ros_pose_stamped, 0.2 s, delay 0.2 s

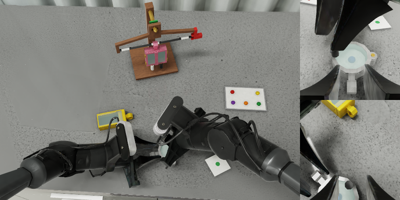R 247 -12 62, 30 50 -82, 85 -52 -1, 30. L 208 34 38, 26 -83 -49, -96 -30 0, 27. Camera -1 -5 715, 46 7 -88, 6 -100 -4
right_pose: {position: {x: 0.2465, y: -0.0116, z: 0.0622}, orientation: {x: -0.831, y: -0.465, z: -0.263, w: 0.151}}
right_gripper: {position: 0.0304}
left_pose: {position: {x: 0.2084, y: 0.0340, z: 0.0381}, orientation: {x: 0.695, y: -0.512, z: 0.406, w: 0.300}}
left_gripper: {position: 0.0269}

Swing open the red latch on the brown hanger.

right_pose: {position: {x: 0.2367, y: -0.0653, z: 0.0875}, orientation: {x: -0.858, y: -0.402, z: -0.292, w: 0.130}}
right_gripper: {position: 0.0310}
left_pose: {position: {x: 0.2567, y: 0.0411, z: 0.1094}, orientation: {x: 0.739, y: -0.431, z: 0.486, w: 0.181}}
left_gripper: {position: 0.0480}
